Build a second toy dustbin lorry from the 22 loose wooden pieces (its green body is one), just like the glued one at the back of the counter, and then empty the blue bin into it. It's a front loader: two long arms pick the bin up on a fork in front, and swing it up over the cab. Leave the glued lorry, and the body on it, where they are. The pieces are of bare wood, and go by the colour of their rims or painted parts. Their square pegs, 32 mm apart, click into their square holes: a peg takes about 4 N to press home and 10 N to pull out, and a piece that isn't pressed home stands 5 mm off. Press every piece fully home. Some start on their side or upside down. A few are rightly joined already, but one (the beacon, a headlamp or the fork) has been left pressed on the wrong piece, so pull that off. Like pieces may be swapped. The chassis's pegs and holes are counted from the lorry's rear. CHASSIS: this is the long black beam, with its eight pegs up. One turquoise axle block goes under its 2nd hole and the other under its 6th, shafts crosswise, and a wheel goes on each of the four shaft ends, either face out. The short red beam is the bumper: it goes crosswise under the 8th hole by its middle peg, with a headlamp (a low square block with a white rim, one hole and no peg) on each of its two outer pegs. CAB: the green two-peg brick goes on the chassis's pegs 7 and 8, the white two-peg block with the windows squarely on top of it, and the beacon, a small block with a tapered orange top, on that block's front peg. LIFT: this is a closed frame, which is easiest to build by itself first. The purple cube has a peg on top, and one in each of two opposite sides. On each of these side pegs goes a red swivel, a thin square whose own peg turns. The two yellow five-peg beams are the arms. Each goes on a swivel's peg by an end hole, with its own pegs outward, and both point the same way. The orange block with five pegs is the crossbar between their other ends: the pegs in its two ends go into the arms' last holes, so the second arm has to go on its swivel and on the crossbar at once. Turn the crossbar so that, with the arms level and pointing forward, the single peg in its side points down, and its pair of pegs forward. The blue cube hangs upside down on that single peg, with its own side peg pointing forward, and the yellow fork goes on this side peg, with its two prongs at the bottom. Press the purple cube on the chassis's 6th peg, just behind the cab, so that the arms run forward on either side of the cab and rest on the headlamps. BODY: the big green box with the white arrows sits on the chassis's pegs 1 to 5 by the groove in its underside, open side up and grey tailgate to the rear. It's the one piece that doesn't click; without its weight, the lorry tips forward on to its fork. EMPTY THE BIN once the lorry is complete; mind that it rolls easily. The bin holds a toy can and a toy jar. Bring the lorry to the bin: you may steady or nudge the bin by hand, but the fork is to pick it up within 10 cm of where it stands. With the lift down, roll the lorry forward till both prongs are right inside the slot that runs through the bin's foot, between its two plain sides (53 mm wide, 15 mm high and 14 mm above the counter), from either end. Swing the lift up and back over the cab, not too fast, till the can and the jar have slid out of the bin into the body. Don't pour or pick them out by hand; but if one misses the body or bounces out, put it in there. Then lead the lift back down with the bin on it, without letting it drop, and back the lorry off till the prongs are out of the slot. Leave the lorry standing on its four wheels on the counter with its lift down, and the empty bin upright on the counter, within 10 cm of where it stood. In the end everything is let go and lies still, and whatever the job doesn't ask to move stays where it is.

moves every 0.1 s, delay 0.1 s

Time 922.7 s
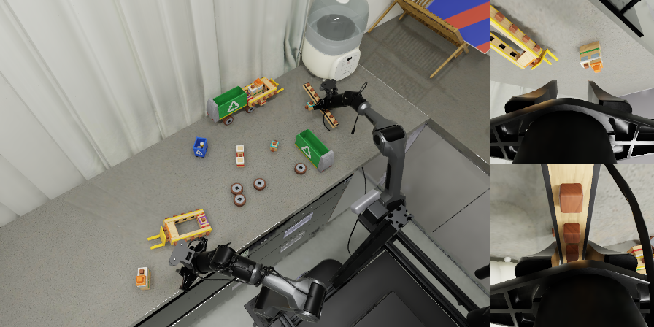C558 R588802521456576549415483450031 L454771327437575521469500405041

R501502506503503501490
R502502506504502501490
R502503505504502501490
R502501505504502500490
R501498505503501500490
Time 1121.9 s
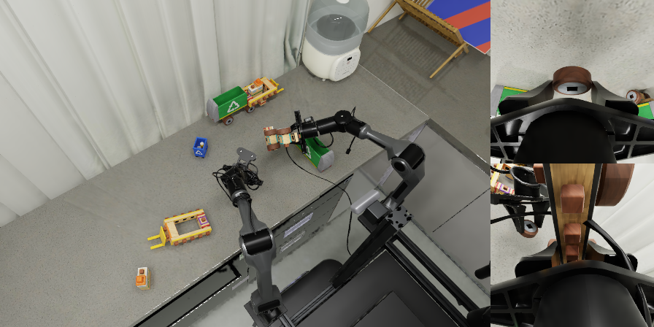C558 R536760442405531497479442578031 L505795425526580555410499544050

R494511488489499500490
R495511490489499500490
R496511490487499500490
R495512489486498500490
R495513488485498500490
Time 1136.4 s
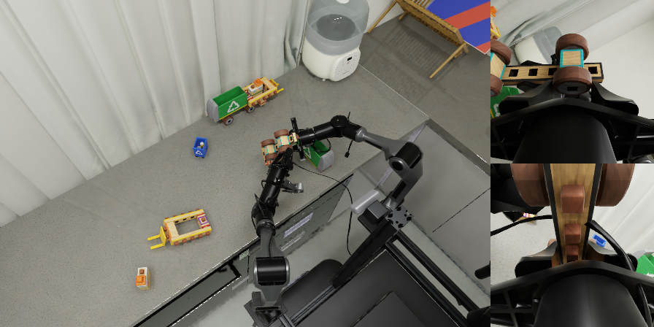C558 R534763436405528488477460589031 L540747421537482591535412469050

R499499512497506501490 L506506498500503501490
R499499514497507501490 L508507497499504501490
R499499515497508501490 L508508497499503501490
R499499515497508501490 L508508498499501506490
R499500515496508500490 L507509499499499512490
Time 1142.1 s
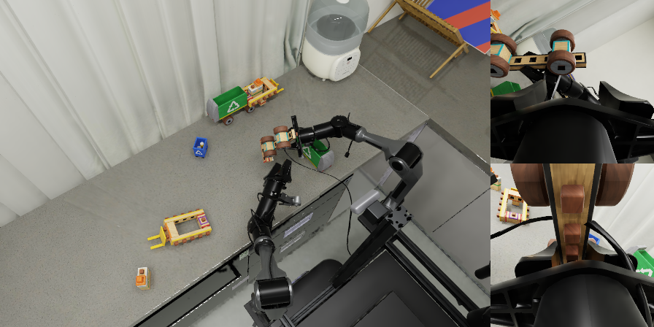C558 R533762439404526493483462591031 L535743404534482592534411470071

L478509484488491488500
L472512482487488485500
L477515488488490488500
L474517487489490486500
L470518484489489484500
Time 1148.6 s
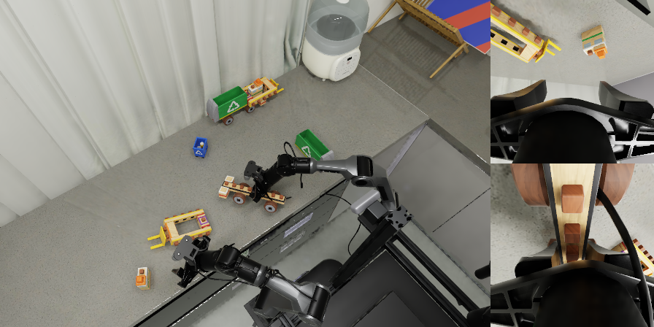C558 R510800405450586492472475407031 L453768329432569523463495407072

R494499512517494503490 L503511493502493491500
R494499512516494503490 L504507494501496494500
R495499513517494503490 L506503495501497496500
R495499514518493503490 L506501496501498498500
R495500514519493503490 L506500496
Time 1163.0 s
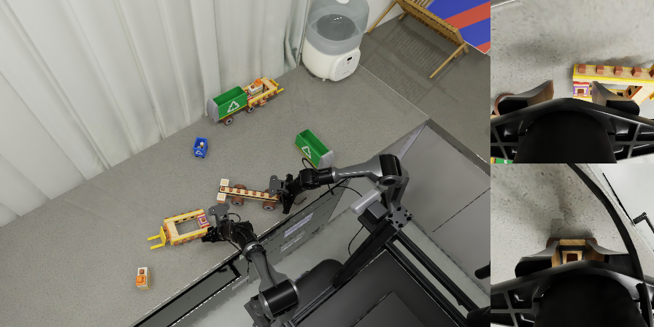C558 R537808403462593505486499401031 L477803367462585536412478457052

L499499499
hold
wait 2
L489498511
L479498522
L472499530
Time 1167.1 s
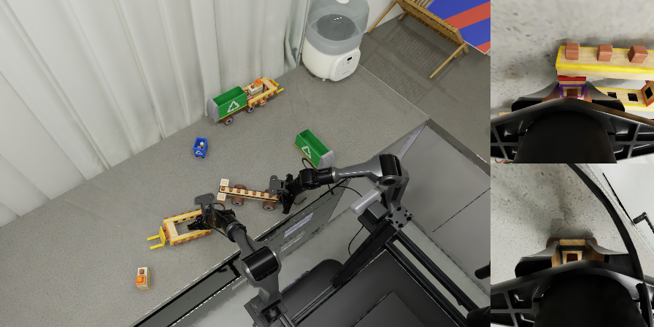C558 R537808403462593505486499401031 L462813381460585535413477457031

L500500500500500500470
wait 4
L501492503501500499490
L502484506502501499490
L503476510503502498490
L503471512503502497490
L504468515503504496490
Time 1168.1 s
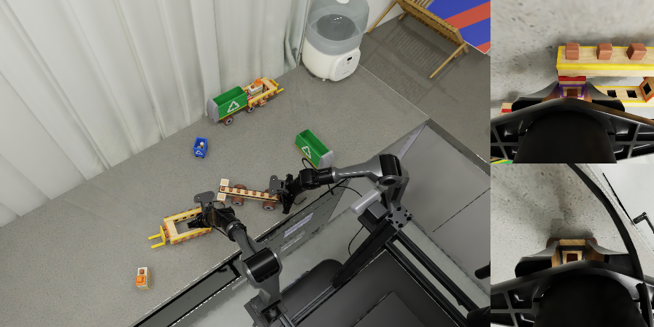C558 R537808403462593505486499401031 L463808383463585537412480458031

L504466517503506495490
L505465521504511493490
L506464524504514491490
L506471526504519490490
L506479527503521489490
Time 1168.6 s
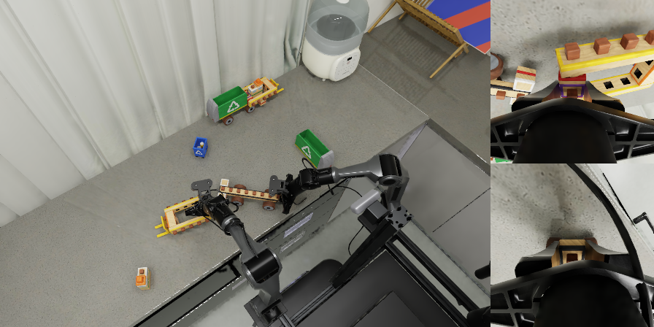C558 R537808403462593505486499401031 L464795391478586545405491470031

L507489528502523492490
L509493529502524495490
L512495531502525497490
L514494532502525498490
L522493532502519498490
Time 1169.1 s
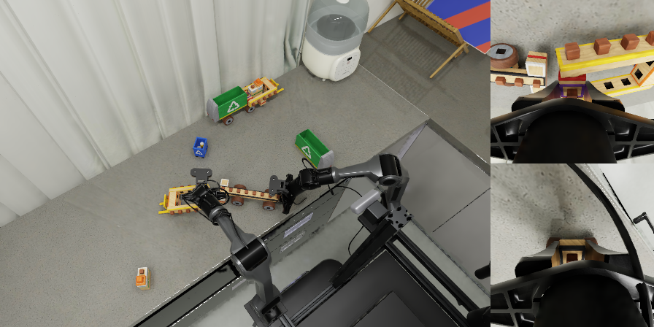C558 R537808403462593505486499401031 L465795403500588548400497506031

L531492533503513497490
L539492527503508497490
L542491520503504496490
L540491512503501496490
L537491507503499497490
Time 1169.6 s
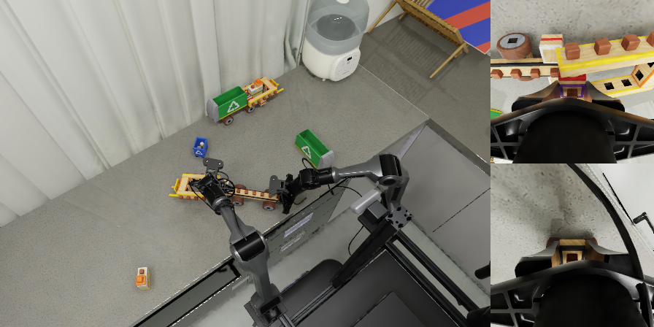C558 R537808403462593505486499401031 L477795411506588547401498516031

L533490504504499498490
L531490503504499498490
L529490502504499498490
L527491501503499498490
L520491502503499498490
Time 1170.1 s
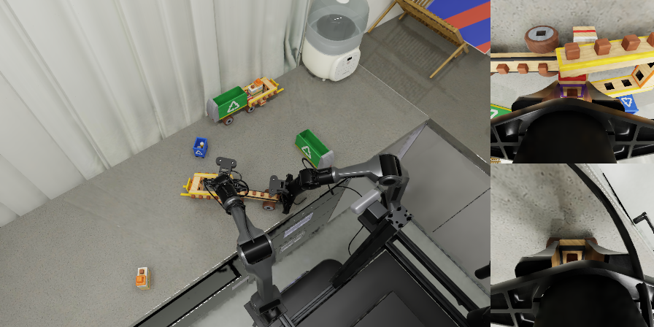C558 R537808403462593505486499401031 L488795411506588547401498516031

L517492502503499498490
L516492501503499498490
L516492501503500498490
L514492501503500498490
L512492502503499498490
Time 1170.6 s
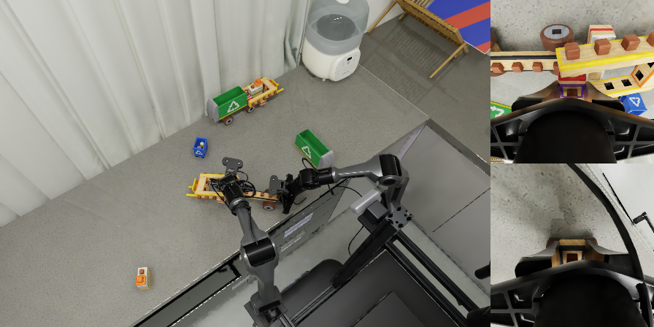C558 R537808403462593505486499401031 L492794410506588547401498516031

L513493502503499498490
L514493502503499498490
L514493501503500498490
L511493501503500498490
L508493502503499499490
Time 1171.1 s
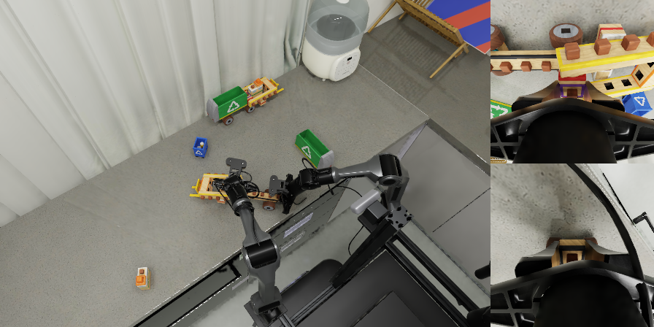C558 R537808403462593505485499401031 L495794410506588547401499516031

L506493503503499499490
L505493503503499498490
L504493503503499498490
L504493503503500498490
L504494502503500498490
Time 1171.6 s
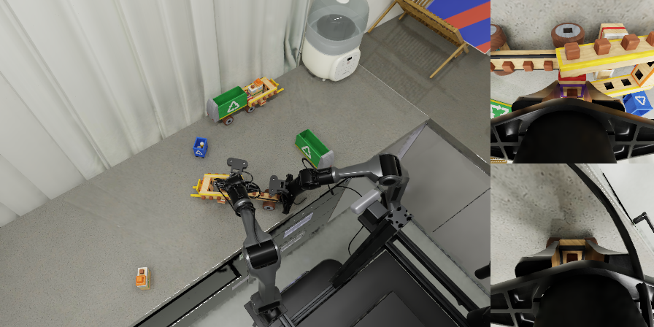C558 R537808403462593505485499401031 L496794410506588548401498515031

L504496502
L502498502
hold
hold
hold
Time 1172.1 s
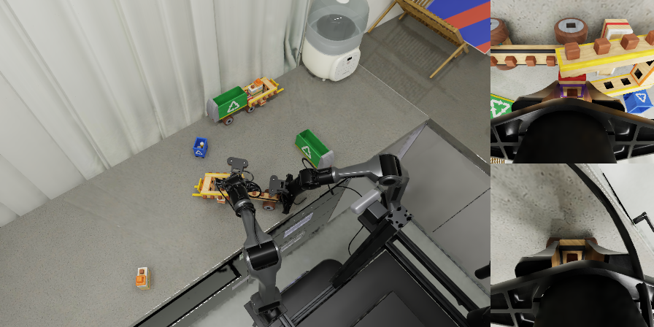C558 R537808403462593505485499401031 L497793410507586550401500515031

hold
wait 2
L497501498503500496490
L495502496506500491490
L496501497505500492490
L496501497506500491490
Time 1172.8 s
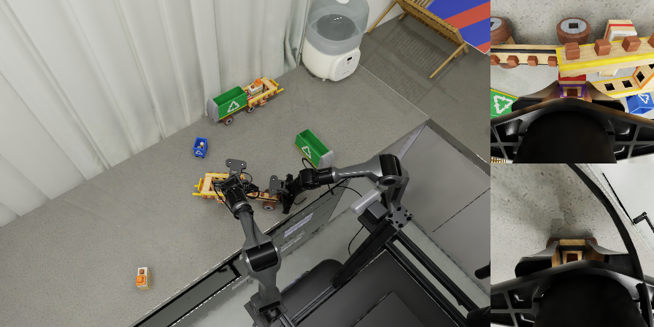C558 R537808403462593505485499401031 L496793410513583554401505515031

L496501496506499490490
L498502496505500491490
L498501496506500490490
L497501495507500488490
L499501495505500489490
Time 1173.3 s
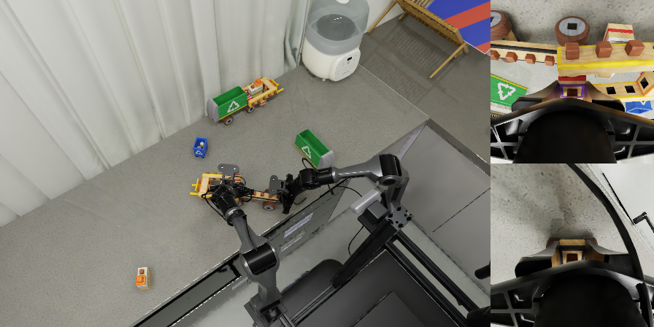C558 R537808403462593505485499401031 L494794408522576561402515516031

L502500497503501492490
L504500498501501494490
L507501498500501495490
L508502498499501495490
L507502498499501496490
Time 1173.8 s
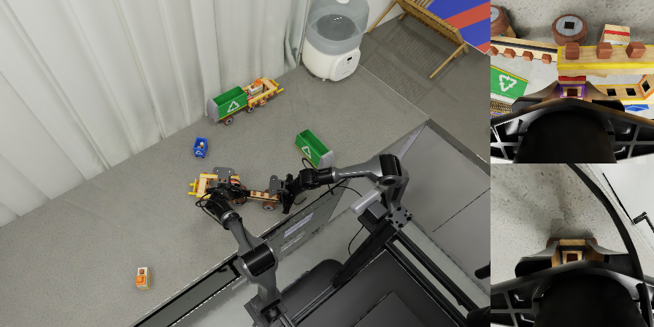C558 R537808403462593505485499401031 L492794408524573564403518516031

L506501498499501496490
L506501498499501497490
L505502498499501497490
L503502499
L502501499
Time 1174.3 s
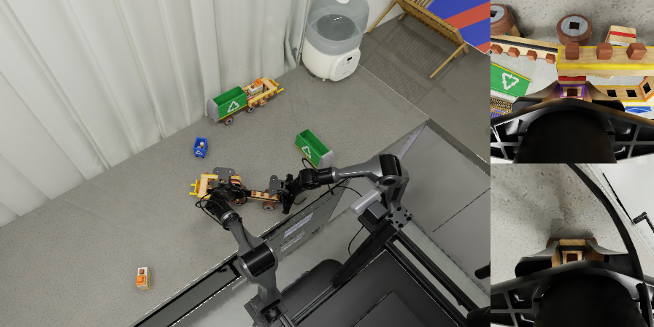C558 R537808403462593505485499401031 L494793408526572564404521516031

hold
hold
L500504500
L500507500
L500508500
L499509501
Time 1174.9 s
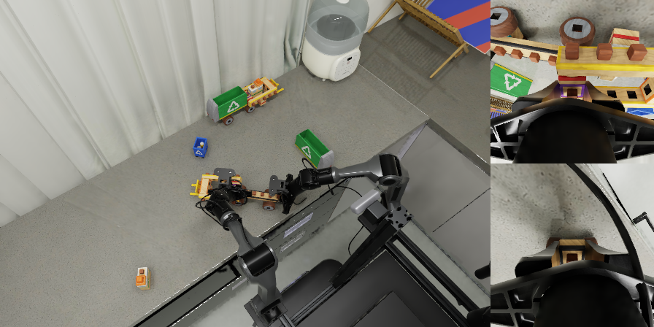C558 R537808403462593505485499401031 L495794407528572564404522517031

L498510502
L497509501
L497507501
L497505501
L496505501
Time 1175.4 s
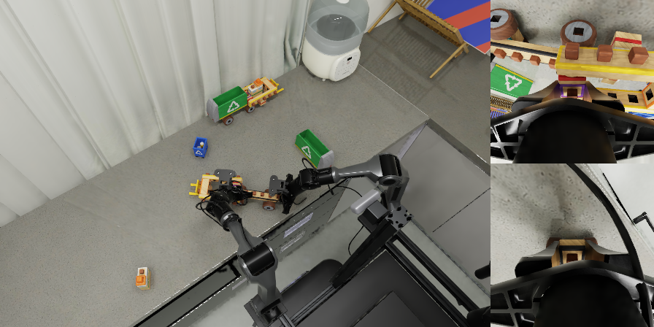C558 R537808403462593505485499401031 L495796407528572564404523517031

L496505501
L496505501
L497504501
L497503501
L498501501
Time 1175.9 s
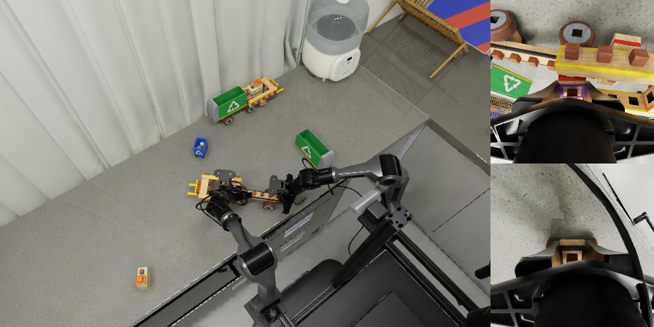C558 R537808403462593505485499401031 L494797408528572564404523516031

hold
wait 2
L501500501
L502500502
L504500503
L506500503
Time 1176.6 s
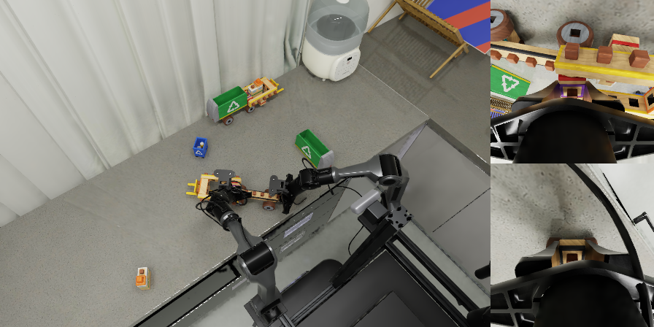C558 R537808404462593505485499401031 L494797408527572564404522515031

L507499504
L508499504
L509498504
L510498504
L509497504
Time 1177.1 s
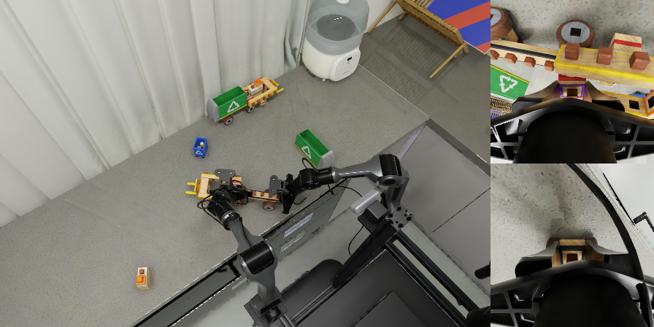C558 R537808404462592505485499401031 L495797409526572564403522514031

L509497503
L508498502
L508498502
L508498502
L508498502
L507498502
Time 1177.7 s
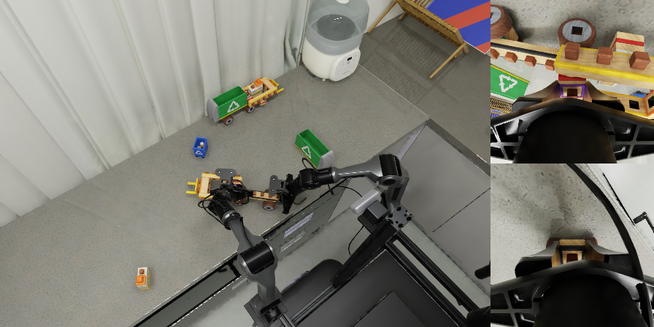C558 R537808404462593505485499401031 L495797409526572564403521515031

L506498501
L505498501
L504499501
L502499500
L502498500
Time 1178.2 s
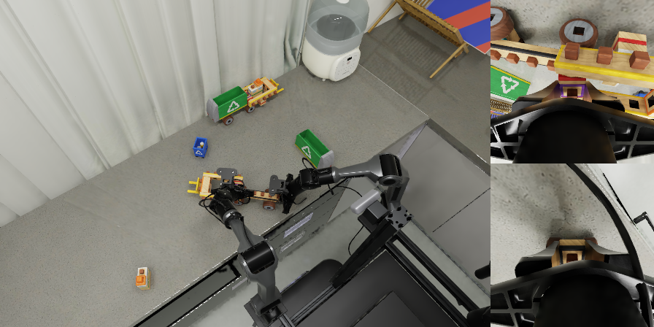C558 R537808404463593505485499401031 L496797410526573564403521516031

L502498500
L501499501
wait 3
L501499501497500504490
L502499502495500507490
L503500502493500510490
L503500502493500511490
L504500502492500512490
L504501502492500512490
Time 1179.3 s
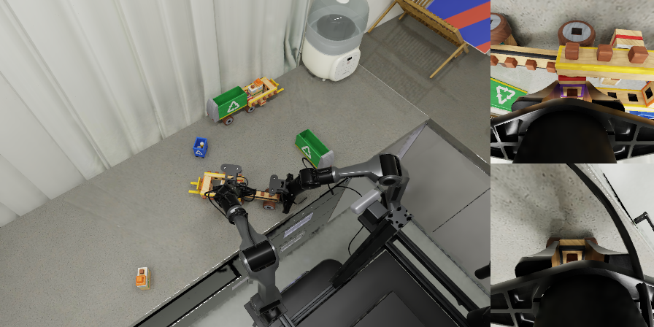C558 R537808404463593505485499401031 L497797411517581556402511515031

L504501502492499512490
L504501503493499512490
L503501502496495508490
L501502502498492504490
L499502500500501502490
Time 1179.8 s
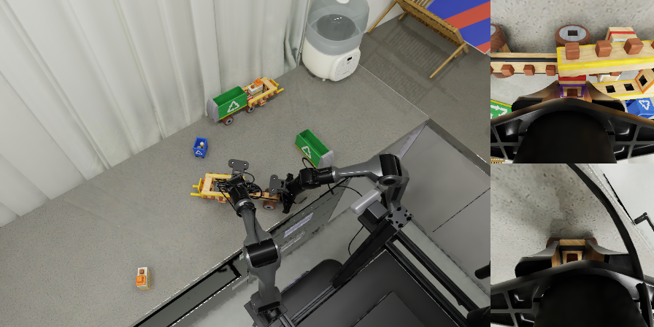C558 R537808404463593505485500401031 L498798411505587548401499511031

L498503499500511502490
L496503497501507501490
L494503496501500501490
L495504497500497502490
L495505497500497502490
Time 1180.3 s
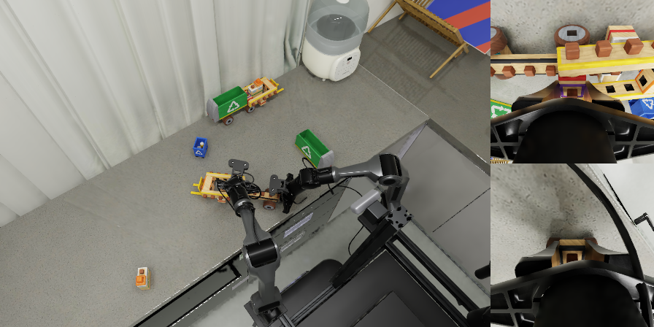C558 R537808404463593505485500401031 L498798411509587549401501516031

L495505497500498502490
L495505497
L495505497500498503490
L495505497500498503490
L495505497
L495504497
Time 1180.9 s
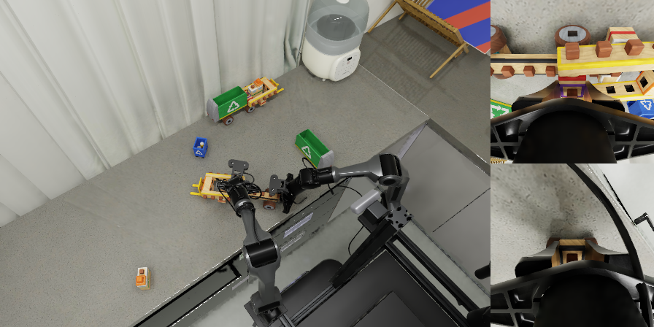C558 R537808404463593505485500401031 L498798411507587549401500514031

L496502497
L496501497
L496501498
L497501498
L497501498
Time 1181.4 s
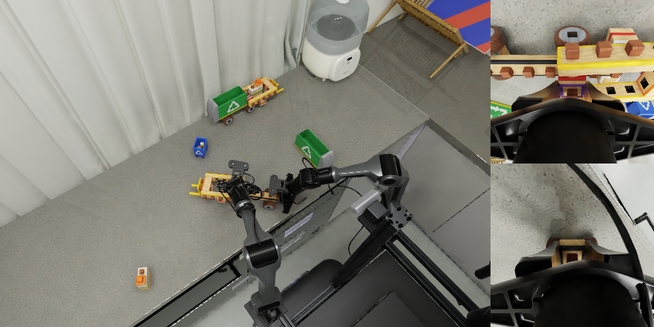C558 R537808404462593505485500401031 L497799411506587549401499514031

L497501498
L498501498
L498501499
L498501499
L498501499
L498501499
L498501499
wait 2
L500507496497499499490
L502514493494497498490
L502517490493496498490
L502521487491494498490
L503520489489498498490
L503519490487501498490
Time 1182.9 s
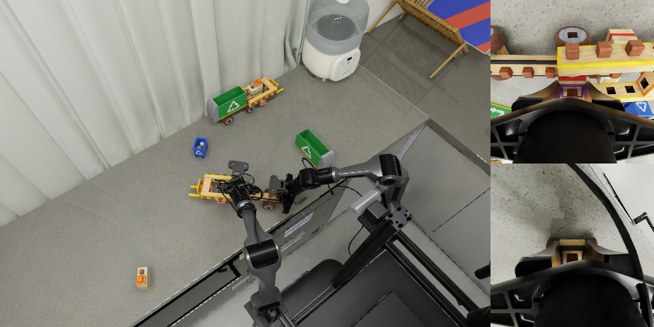C558 R537808404462592505486500401031 L497799410504587549401498512031

L502518490492504495490
L501519489497507493490
L503519489498509498490
L505518490497510504490
L504516491494504503490
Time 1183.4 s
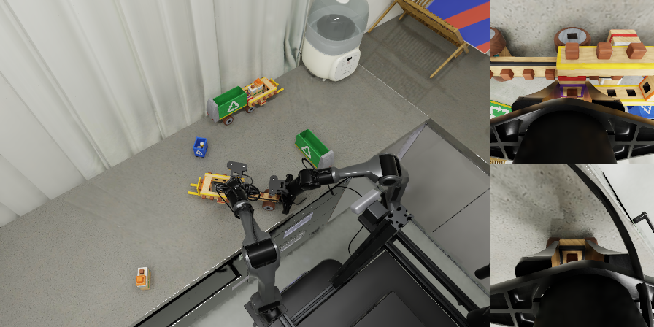C558 R537808403462592505485499401031 L497800410508586550401501516031

L503516491491501500490
L503516491491499499490
L503516491492497498490
L502509496495498499490
L501502500499500500490
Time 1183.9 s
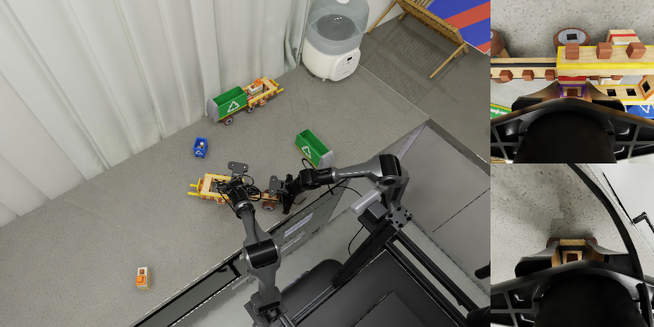C558 R537808403462592505486499401031 L497800410506587548401500513031

L500500503500501500490
L500499504502501500490
L500500503
L500500503
L500500503
L500500503
L500500503
L500500503
L500500503
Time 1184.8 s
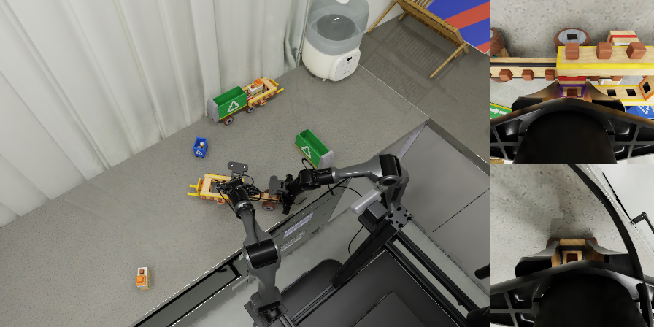C558 R537808403462592505486499401031 L497800410507587549401500514031

L500500503
L500500503
L500500502
L500500502
L500500502
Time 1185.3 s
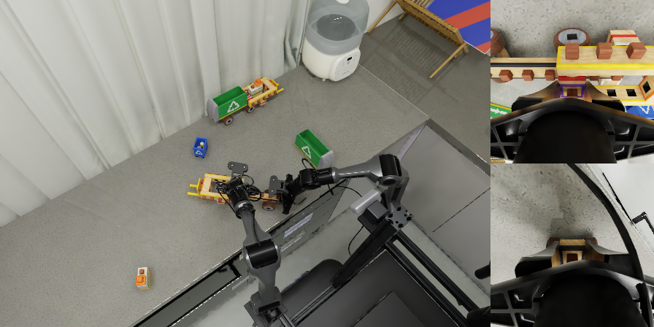C558 R537808403462592505486499401031 L497800410507587549401500514031

L500500502
L500500502500500501514
L500500502500500501511
L500500502500500500509
L500495501
L500495501
L500495501
L500496501
L500496501
L500496501
L499496501
L499497500
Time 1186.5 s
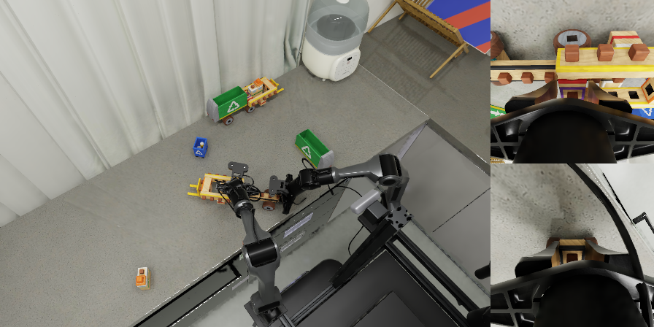C558 R537808403462592505486499401031 L497801410507587548401500515041

L500498500
hold
hold
L499490493500500500540
L498481486499500500540
L497473481499498500527
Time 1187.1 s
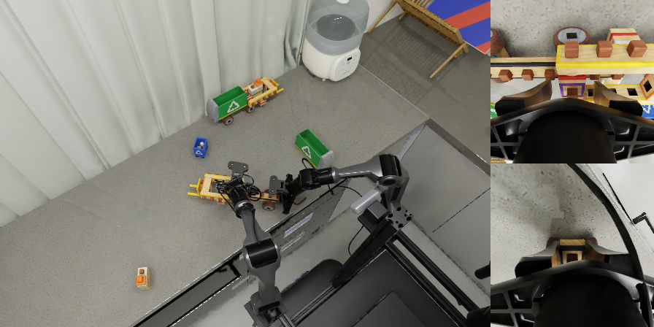C558 R537808403462592505486500401031 L497798409507587549401499515076

L495471479499496500508
L489478476501489501500
L482486473502482502500
L475495470502478503500
L469501469503476503500
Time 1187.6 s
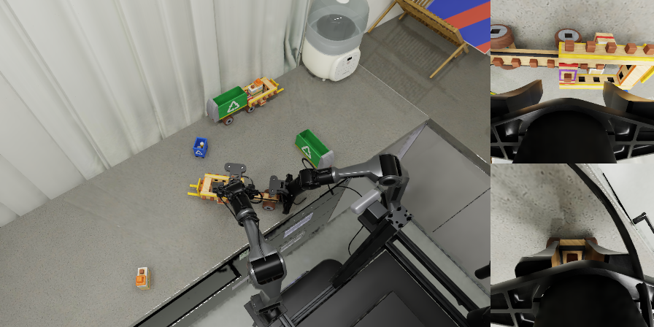C558 R537808403462592505486500401031 L492786398494585552400496495083

L465504469504476504500
L464506469504477504500
L473507478502484503500
L472507479502484503500
L469508477502483504500
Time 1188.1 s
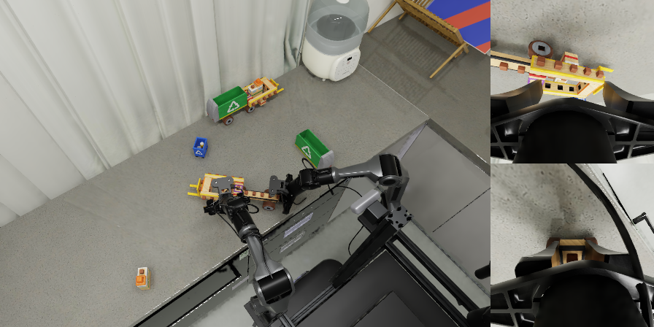C558 R537808403462592505486500401031 L482786387478582552405494470083

L472508480502485504500
L470509478502485504500
L467509475502484504500
L471510479501486504500
L469510478501485504500
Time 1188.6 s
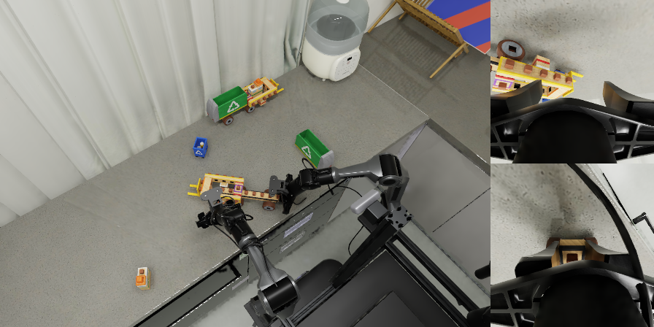C558 R537808403462592505486499401031 L472786376463579549415492448083

L467510476501484504500
L471510478501486504500
L469510476501486504500
L467510474501485504500
L471510478501487504500
